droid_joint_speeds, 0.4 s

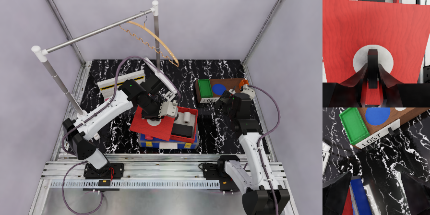R joints 1 48 45 -31 10 27, 275 -308 196, 81 -16 -56, -36 -89 -27, 86. L joints -49 93 96 -75 19 52, 199 44 217, -4 -44 -90, -98 21 -6, 15. Camera -171 12 947, 50 0 -86, 0 -100 0

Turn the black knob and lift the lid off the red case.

[0.00, 0.00, 0.00, 0.00, 0.00, 0.00, 0.00, 0.34, -0.43, -0.39, -0.08, 0.04, 0.37, 1.00]
